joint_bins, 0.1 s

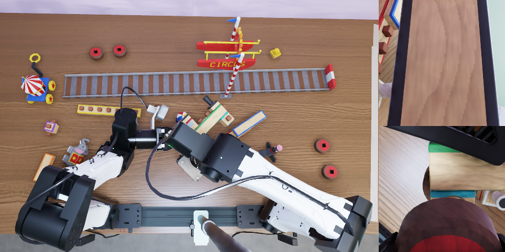R joints 57 82 73 -67 3 12, 162 -7 195, 17 18 -97, 72 -69 0, 51. L joints -19 87 21 38 66 -54, 223 16 148, 6 -98 -18, -18 -19 97, 31. Camera 40 21 912, 28 -2 -96, 0 -100 2

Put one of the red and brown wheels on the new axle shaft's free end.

128 128 126 130 128 128 24 128 128 128 128 128 128 0
